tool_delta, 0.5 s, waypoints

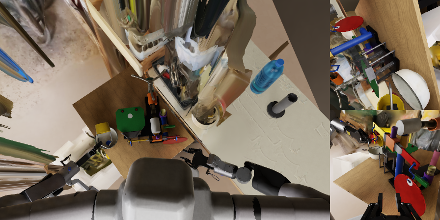R 102 1153 154, -90 26 35, 37 0 93, 24. L -274 1174 204, 60 35 72, -53 85 2, 4. Camera 1223, 1 95 30, 100 -1 0

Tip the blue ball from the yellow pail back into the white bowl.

R500500500500500500501 L510508500503498505496
